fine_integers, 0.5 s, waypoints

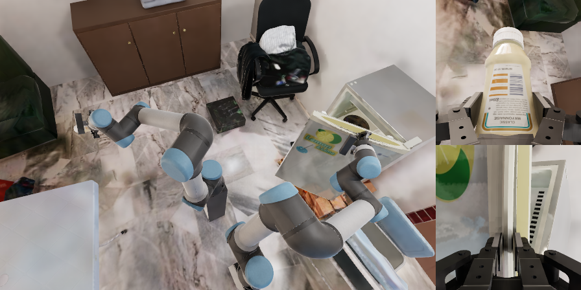R 680 53 265, 66 56 -50, 40 30 87, 11. L -471 669 230, -38 56 -73, 20 82 53, 49. Camera -158 -186 1177, 20 45 -87, 91 -41 0
68004,5287,26543,10429,21748,12782,1132,-47143,66927,23016,-1027,-25719,-8161,4858

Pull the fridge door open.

65125,581,26793,8024,23454,13942,23,-27609,75615,24889,-1350,-27506,-10335,868
